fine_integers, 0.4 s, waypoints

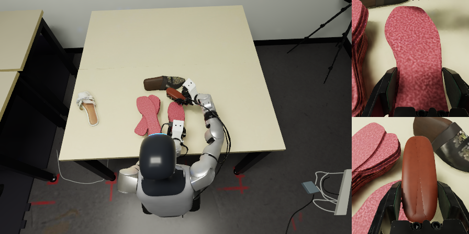R 443 -82 127, 51 69 -52, 78 -62 -7, 43. L 295 -61 72, 86 -10 -49, -16 -98 -8, 58. Camera -139 -43 1031, 46 -1 -89, -5 -100 -1
44332,-8160,12712,-21675,-9881,-11725,4275,29475,-6071,7243,26933,-2781,15763,5775

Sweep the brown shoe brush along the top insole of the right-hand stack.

43422,-9132,13604,-21426,-10301,-11590,0,29479,-6073,7251,26932,-2785,15769,4538
